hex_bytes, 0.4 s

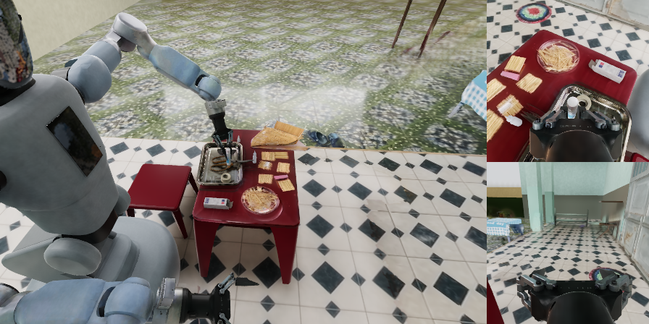R 41 667 216, 96 26 6, 7 -2 -100, 103. L -66 732 823, 24 83 -50, -90 0 -44, 18. Camera 827, 0 68 74, 100 0 0

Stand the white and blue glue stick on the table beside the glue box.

800800800800800800000800804804800800800FFF
